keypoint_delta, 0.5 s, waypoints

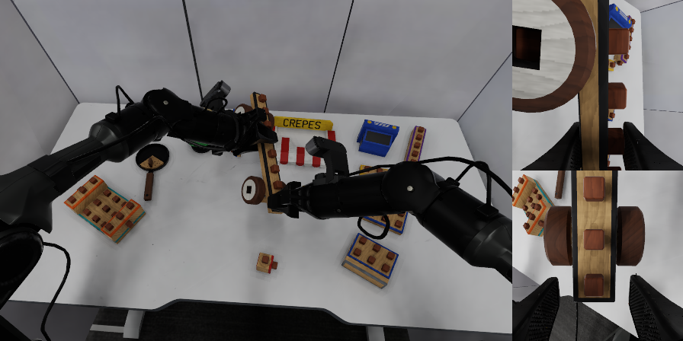R 51 472 253, -64 71 30, 77 59 24, 48. L 19 460 383, 77 58 26, 61 -79 -6, 27. Camera 695, 0 83 56, 100 0 0

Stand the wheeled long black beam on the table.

R488513506503501501496496499 L500500500484520502517478499
